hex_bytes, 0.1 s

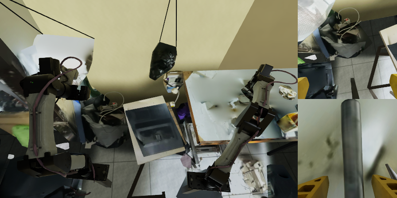R 669 785 592, 53 78 34, 55 -2 -83, 50. L -320 609 428, 4 87 49, 100 -1 -7, 94. Camera 916, 2 83 55, 100 -2 0

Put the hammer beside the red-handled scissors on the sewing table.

802807802800800800770800800800800800800002
